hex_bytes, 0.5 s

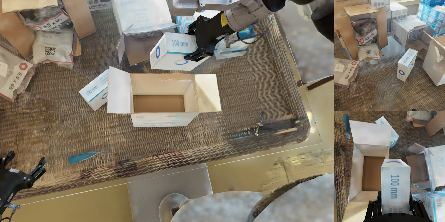R 112 492 289, -46 89 4, -10 -9 99, 45. L -279 626 23, 16 58 79, 98 0 -20, 69. Camera 855, 11 96 25, 99 -12 0

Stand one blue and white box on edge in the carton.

9404D09FC8D2512911880800800800800800800000
